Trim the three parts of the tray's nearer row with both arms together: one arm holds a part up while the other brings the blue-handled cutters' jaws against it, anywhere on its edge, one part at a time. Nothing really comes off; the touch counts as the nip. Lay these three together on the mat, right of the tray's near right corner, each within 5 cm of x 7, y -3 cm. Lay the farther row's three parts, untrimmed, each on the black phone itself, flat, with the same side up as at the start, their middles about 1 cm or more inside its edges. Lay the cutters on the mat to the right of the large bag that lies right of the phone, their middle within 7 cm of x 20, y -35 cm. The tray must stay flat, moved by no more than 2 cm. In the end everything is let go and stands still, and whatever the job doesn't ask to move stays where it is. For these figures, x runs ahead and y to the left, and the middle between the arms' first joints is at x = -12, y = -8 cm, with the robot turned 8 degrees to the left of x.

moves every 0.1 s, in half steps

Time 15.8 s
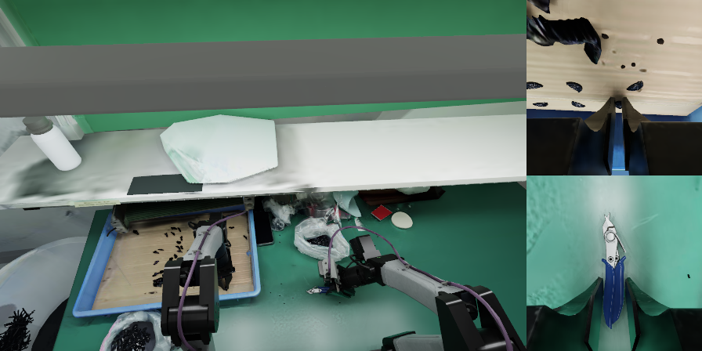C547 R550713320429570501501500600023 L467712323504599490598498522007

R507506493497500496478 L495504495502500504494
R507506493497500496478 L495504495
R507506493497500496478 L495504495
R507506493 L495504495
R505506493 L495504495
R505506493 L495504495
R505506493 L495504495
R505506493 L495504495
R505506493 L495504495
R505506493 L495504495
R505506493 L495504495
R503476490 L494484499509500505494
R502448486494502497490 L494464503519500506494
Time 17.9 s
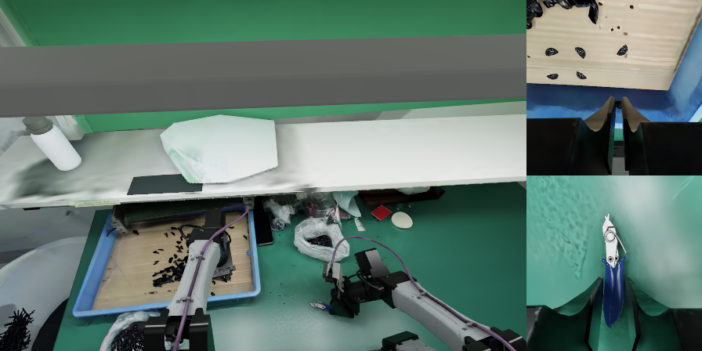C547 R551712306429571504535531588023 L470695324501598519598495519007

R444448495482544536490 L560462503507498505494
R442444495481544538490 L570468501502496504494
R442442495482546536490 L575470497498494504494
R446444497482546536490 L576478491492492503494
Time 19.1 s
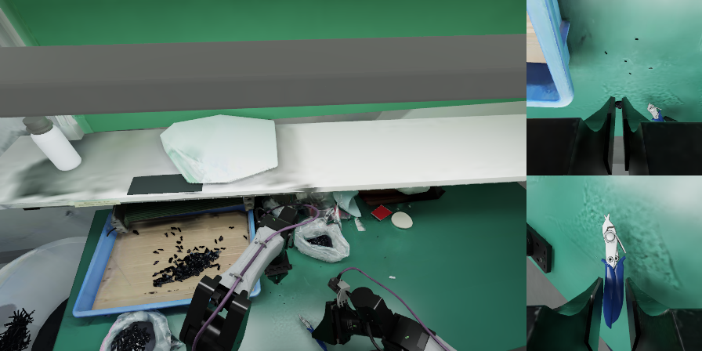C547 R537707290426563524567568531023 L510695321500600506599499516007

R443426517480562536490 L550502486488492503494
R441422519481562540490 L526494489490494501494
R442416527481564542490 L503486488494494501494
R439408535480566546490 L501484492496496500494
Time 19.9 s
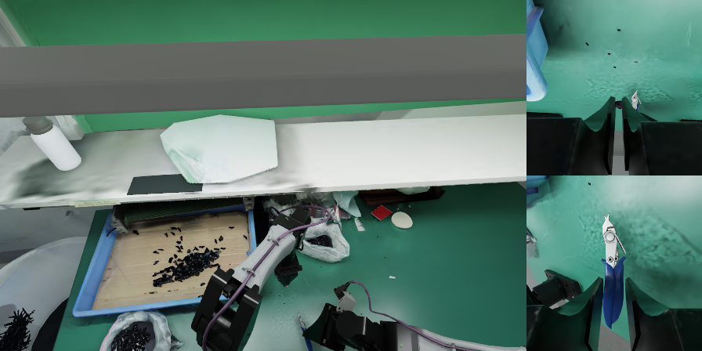C547 R532708289438568539570570488023 L515695320499600502598501518007

R438386545509510543490 L500494498
R443394541509506541490 L498498498
R443396535511500540490
R442396531511496540490
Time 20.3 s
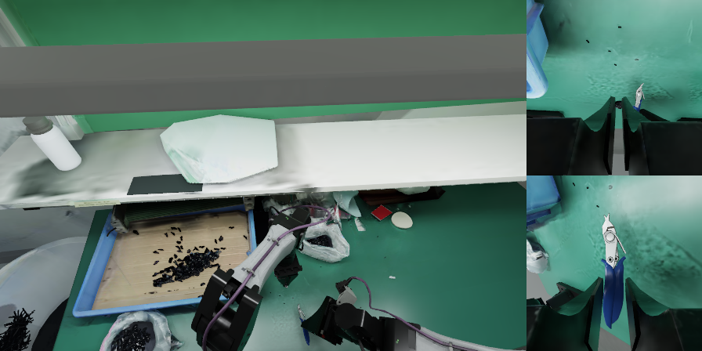C547 R532706295440567544567572481023 L515695319499600501598501518007

R440394529512494538490
R441396525514492538490
R441396519514490538490
R446400516514490538490
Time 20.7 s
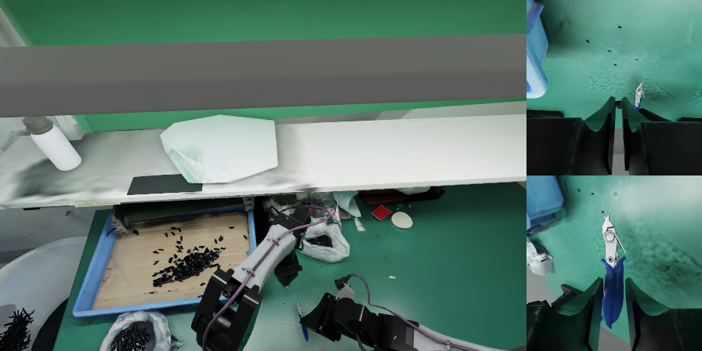C547 R531705296440567544566572480023 L515695319499600501598501518007

R446402516514492536490
R448402516516492536490
R448402516516492536490
R452410514514494532490
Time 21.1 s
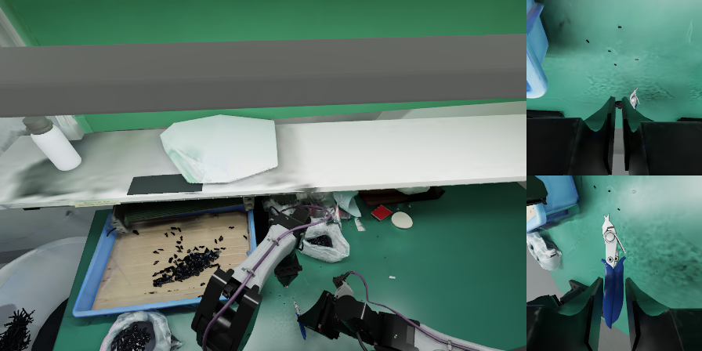C547 R528700297435563543562576483023 L515695319499600501598501518007

R464434512511496526490
R479460508508498517490
R489480505505498511490
R496490502
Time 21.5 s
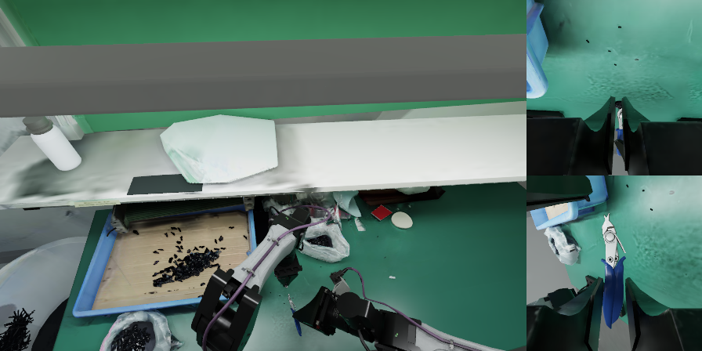C547 R524694298430556544556582486023 L515695319499600501598501518007

R498496502
hold
hold
R502506498
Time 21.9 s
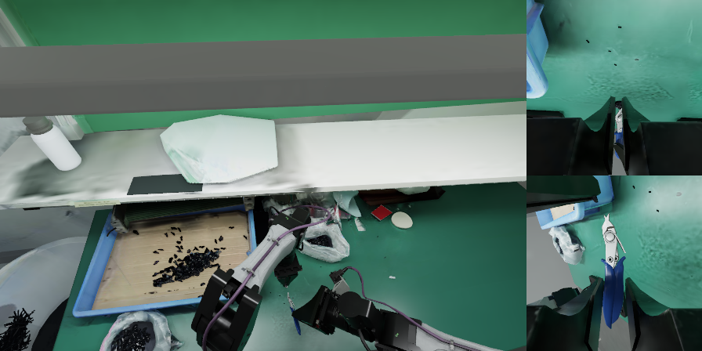C547 R524693298429554545555583487023 L515695319499600501598501518007

R504506498
R504506498
R504506498
R504510498
R504510498
R504510498
R502508498
R504508498
R504508498
R504508498
R502508498
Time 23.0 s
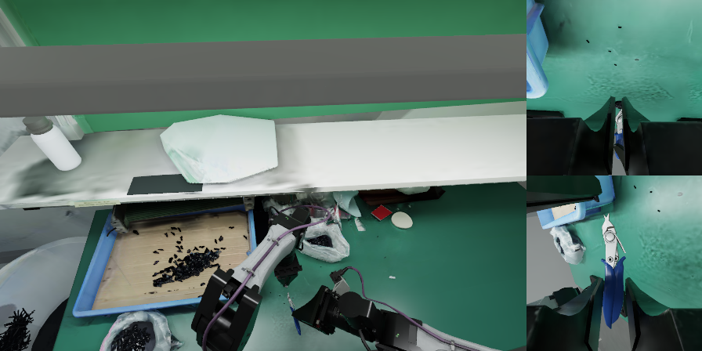C547 R524693298428554545554583487023 L515695319499600501598501518007

R502508498
R502506498
R502506498
hold
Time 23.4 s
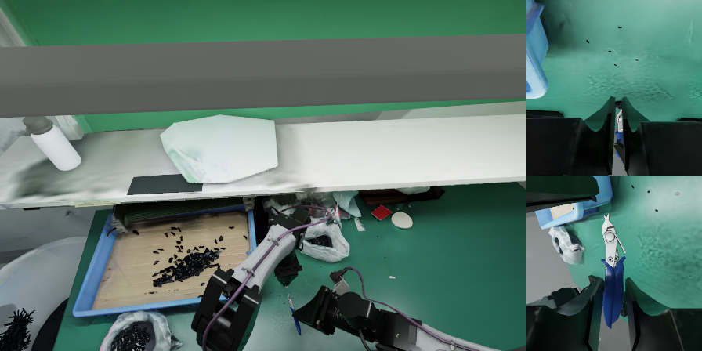C547 R524694298429554545555583487023 L515695319499600501598501518007

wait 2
R498494504
R493488509
R490480513
R484466516
R482464514
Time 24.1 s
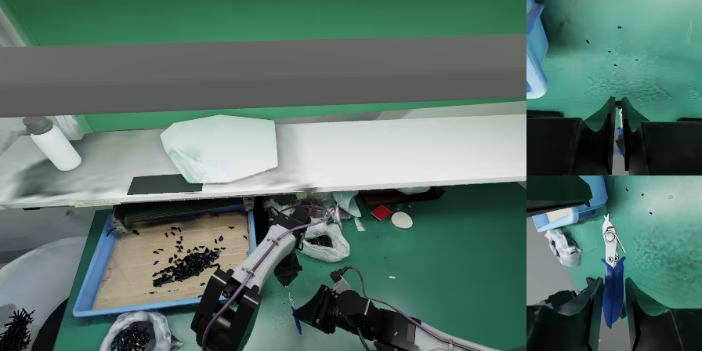C547 R524694299430556545556581485023 L515695319499600501598501518007

R482460512503498506490
R485466510503498506490
R487468510503500506490
R484468514503500506490
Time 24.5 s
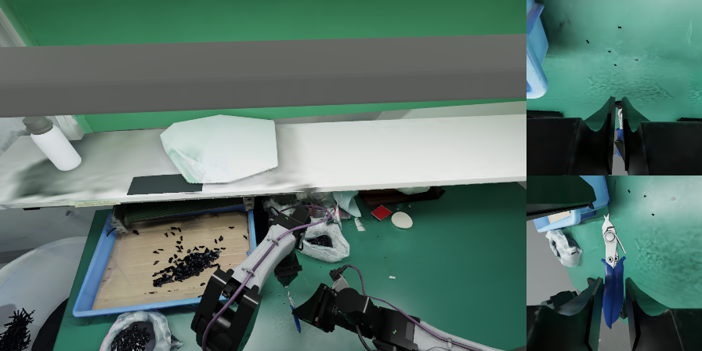C547 R524694300431557544557581485023 L515695319499600501598501518007

R484466518505500507490
R483464520505498507490
R482460518505498509490
R480456516505498511490
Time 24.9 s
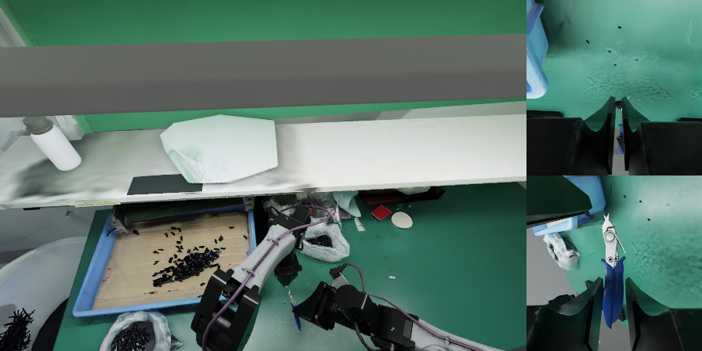C547 R524695301432558544558580484023 L515695319499600501598501518007

R478456511507498511490
R479458509507498511490
R481460510507498509490
R481460510507498509490
R481460510507498511490
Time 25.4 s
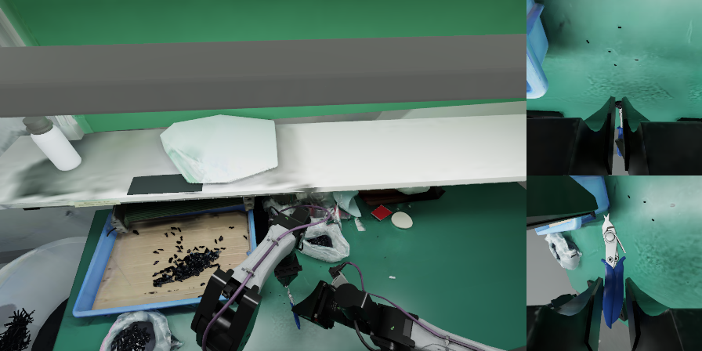C547 R524694302431558544558580485023 L515695319499600501598501518007

R483466508505498509490
R489478505503498506490
R489480505503498506490
R492482503503498506490
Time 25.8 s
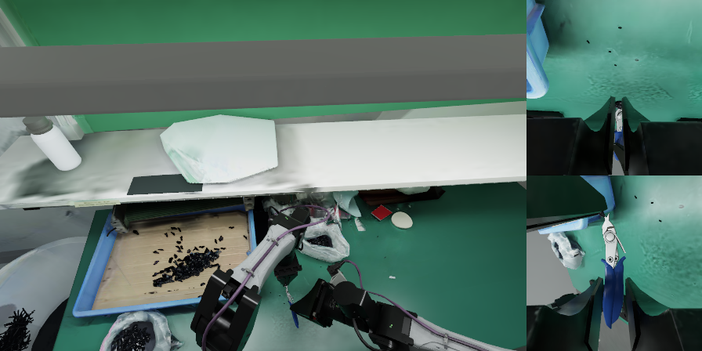C547 R523692302431557544557581485023 L515695319499600501598501518007

R494488503
R496488503
R496488503
R496488503
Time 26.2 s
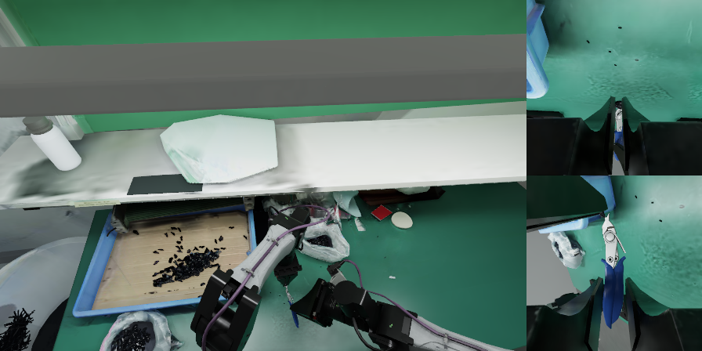C547 R523692302430557544557581486023 L515695320499600501598501518007

R496488503
R496490503
R496490503
R496490503
R496490502
R496490502
R496490502
R496490502
R496492502
R496492503
R498492504
R502498484
R504504464
R511512445
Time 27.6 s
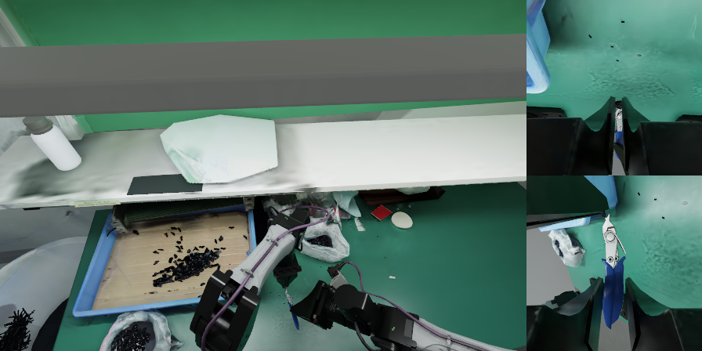C547 R522691300430555545557582488023 L515694317499600498598502518007

R516522437 L503504506
R519530440494504499490 L515534508510502501494
R519538442490502497490 L525562511518502502494
R519540446491500495490 L532582518524502503494
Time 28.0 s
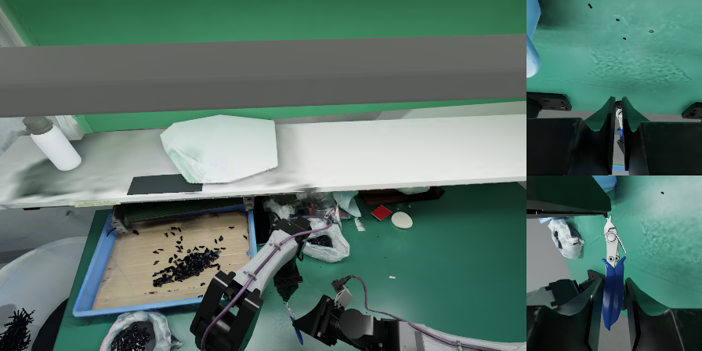C547 R524693291429554546556582490024 L515697308497599488599505515007

R516530468492504497490 L538584537530498500494
R510514487494506501490 L540576549535496496494
R504504498496506503490 L536568553533496496494
R521538507496508485490 L525554527520496500494
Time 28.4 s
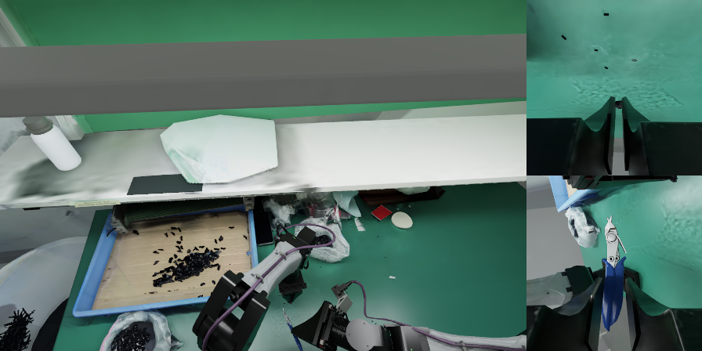C547 R521687287422545544546588491024 L520707311500600500599500514007

R530556506495508477490 L519546512512498503494
R532564504495508473490 L511536507507498505494
R532564504495506473490 L503534506503496506494
R532564504497506473490 L499534506503496506494
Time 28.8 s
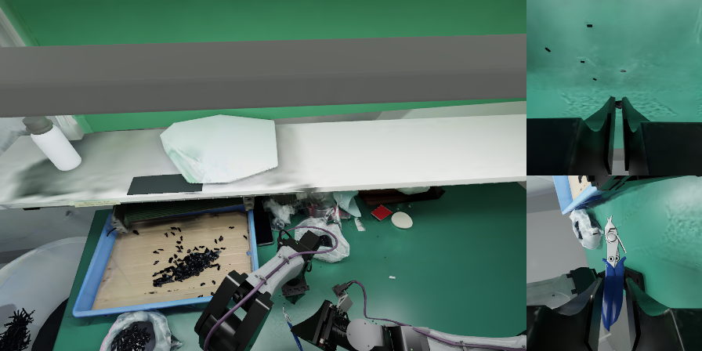C547 R521686288423545545545589489024 L522710312502600504599498514007

R530564500497502473490 L498538504501496508494
R528558499497502475490 L496538503501498508494
R525552497497500477490 L498538504499498508494
R518538498498500484490 L496534502499498508494
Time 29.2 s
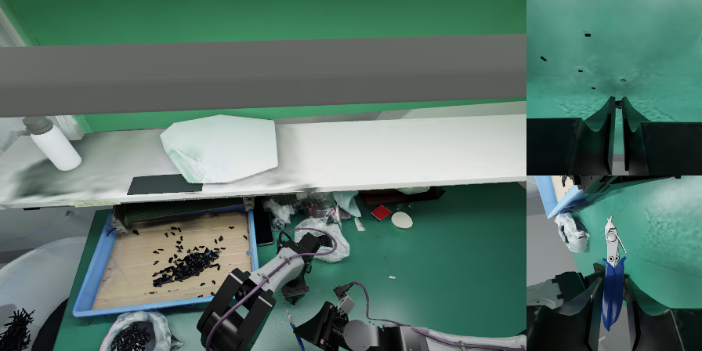C547 R524692288427551545552585488024 L522713312502600504599498514007

R512524499499500490490 L496528502501498506494
R506510499 L496522500501498506494
L496518502501498506494
L498514504501498506494
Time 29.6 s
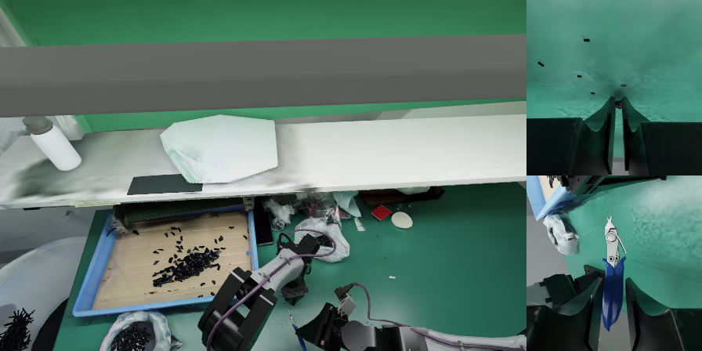C547 R525694288429554545555582487024 L522715312502600504599498514007

R498496500 L496514502499498508494
R496496500 L496514500499498508494
R496496500 L498510500
R496494500
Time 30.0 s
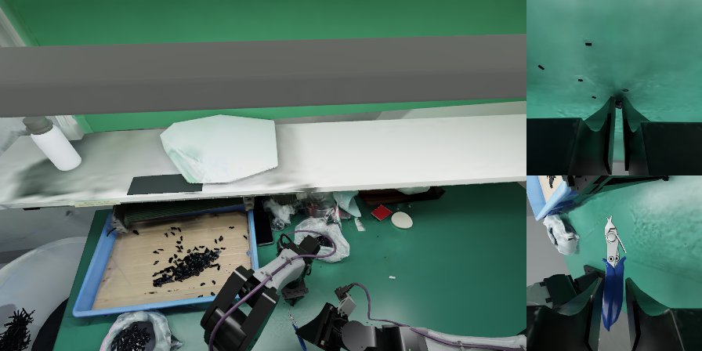C547 R525695288429554545555582487024 L521716312499600504599500515007

R498496500
R496496500
R496496500
R498496500
R498496500
R498496500
R498496500
R498496500
R498496500
R498496500
R498496502
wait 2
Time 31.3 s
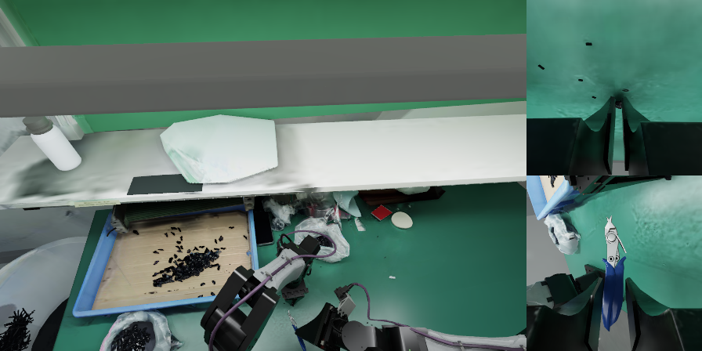C547 R525694288429554545555583487024 L521716312499600504599500515007

L500502502500500502514
L500502502500500502510
L500502502500500502508
hold
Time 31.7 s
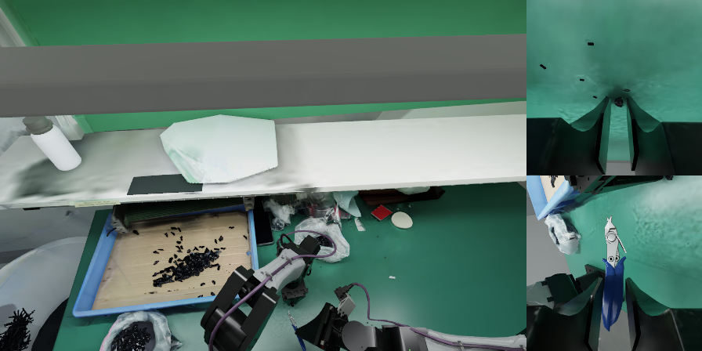C547 R525694288429554545555583487024 L521716312499600504599501515017

hold
hold
L502488500
L502472500
L501426506506500501500
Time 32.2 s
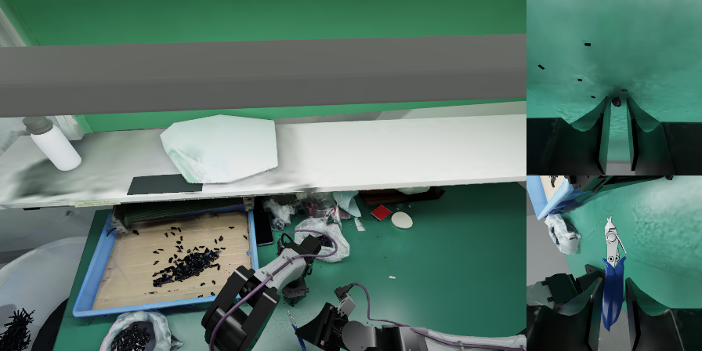C547 R525694288429554545555583487024 L522715313498600505599501515017

L497382510512500501500
L478354511518498502500
L457338507520496502500
L425376503516494502500
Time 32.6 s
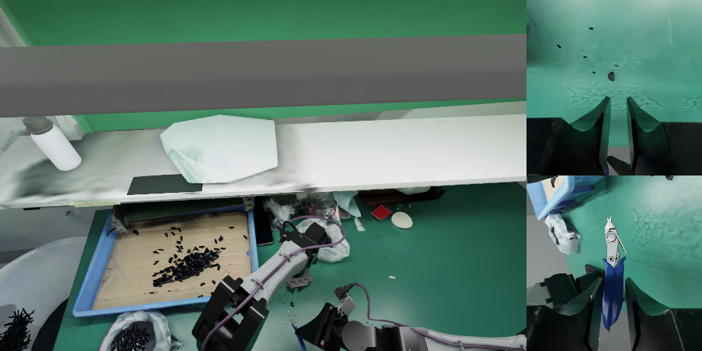C547 R525694288429554545555583487024 L523698317499599514599498515017

L401422500510492503500
L383462500504490502500
L406480491
L414482492502500502500
